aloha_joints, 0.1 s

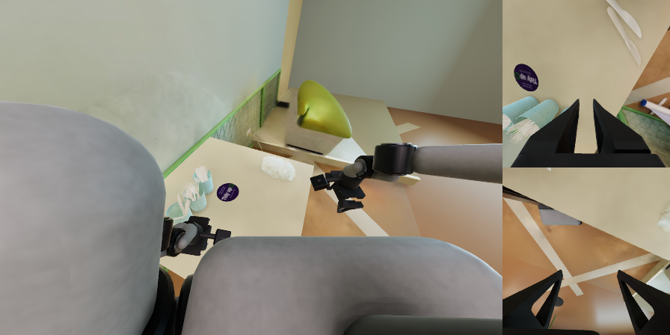R joints -68 78 -87 -130 1 41 -53, 344 -237 230, -2 1 -100, 100 1 -2, 90. L joints -54 87 -106 -135 -15 30 -18, 238 211 145, 18 -15 -97, -97 13 -20, 22. Torso joints 720. Base. Camera 62 61 682, 69 -1 -72, 0 -100 1
[-0.944, 1.520, -1.858, -2.360, -0.270, 0.526, -0.322, 0.25, -1.192, 1.363, -1.522, -2.273, 0.026, 0.709, -0.920, 0.99, 0.720, 0.000, 0.000, 0.000]

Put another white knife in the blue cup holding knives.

[-0.781, 1.529, -1.835, -2.343, -0.080, 0.388, -0.079, 0.26, -1.192, 1.363, -1.522, -2.273, 0.026, 0.709, -0.920, 0.99, 0.720, 0.000, 0.000, 0.000]
